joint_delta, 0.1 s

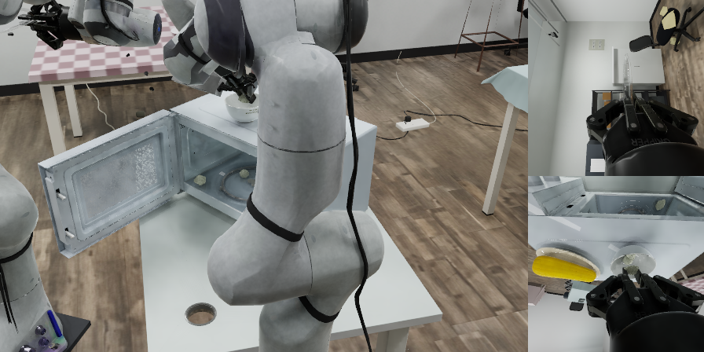R joints 35 1 -2 -118 -40 131 79, 566 -2 322, 50 -25 -83, 40 92 -3, 22. L joints -28 -5 25 -126 88 86 147, 497 525 478, -2 100 -1, 0 -1 -100, 9. Camera -612 -411 852, 82 25 -52, 30 -95 0

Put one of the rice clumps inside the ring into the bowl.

R495501495485485532524478 L500500500500500500500491
